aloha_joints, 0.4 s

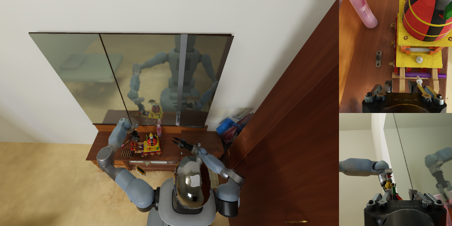R joints -26 59 -31 70 71 26 -49, 516 63 241, 28 91 32, 95 -23 -21, 35. L joints -20 -36 60 -56 -18 7 75, 563 406 131, 4 -26 -96, -99 -15 0, 34. Camera -124 76 1340, 66 2 -75, 3 -100 0
[-0.347, -0.620, 1.055, -0.978, -0.307, 0.123, 1.309, 0.32, -0.461, 1.028, -0.545, 1.220, 1.236, 0.458, -0.863, 0.34]

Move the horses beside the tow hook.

[-0.359, -0.393, 1.063, -1.212, -0.284, 0.132, 1.312, 0.33, -0.461, 1.028, -0.545, 1.220, 1.236, 0.458, -0.863, 0.35]
